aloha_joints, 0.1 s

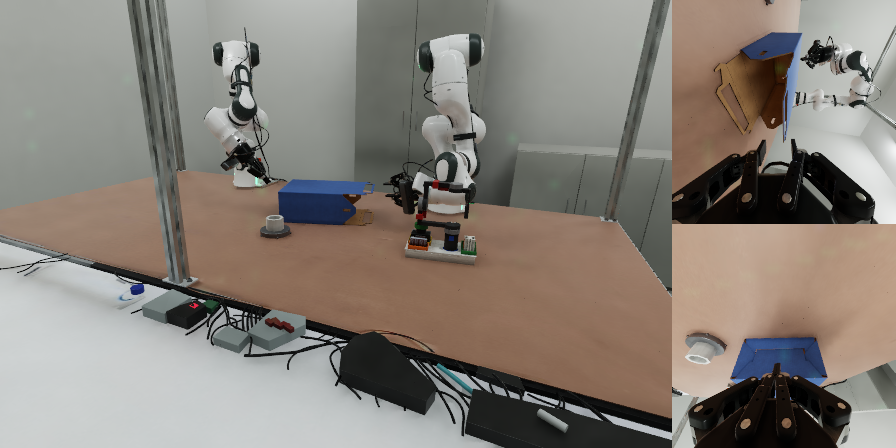R joints 32 6 3 -138 67 138 54, 360 -139 140, -19 61 -77, -96 -30 0, 0. L joints -14 20 22 -151 -60 87 76, 237 342 127, -36 -92 -14, 8 -18 98, 45. Camera 1665 804 487, -85 -41 -32, -43 90 0
[-0.237, 0.346, 0.386, -2.634, -1.054, 1.527, 1.322, 0.50, 0.563, 0.113, 0.044, -2.414, 1.168, 2.403, 0.935, 0.01]

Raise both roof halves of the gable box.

[-0.230, 0.356, 0.371, -2.616, -1.106, 1.513, 1.363, 0.50, 0.563, 0.113, 0.044, -2.414, 1.168, 2.403, 0.935, 0.00]
